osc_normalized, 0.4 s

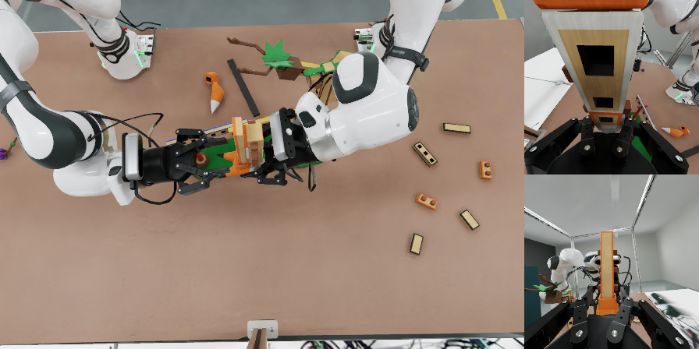R 615 -53 474, -6 98 17, 99 8 -11, 58. L 604 -15 402, 1 -82 -58, -99 -9 11, 53. Camera 867 30 1046, -34 -1 -94, 2 100 -2

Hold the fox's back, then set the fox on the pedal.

[-0.004, 0.080, 0.016, -0.010, 0.004, 0.005, -0.28, 0.000, 0.000, 0.000, 0.000, 0.000, 0.000, 0.73]
